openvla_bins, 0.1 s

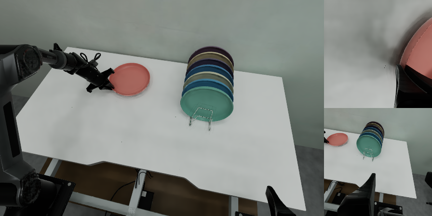R 251 156 303, 8 -40 91, 100 -2 -9, 100. L -240 -100 800, 39 29 87, 79 -59 -16, 5. Camera 661, 0 -51 -86

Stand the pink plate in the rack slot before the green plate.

128 128 128 128 128 128 255 128 129 114 137 127 136 0
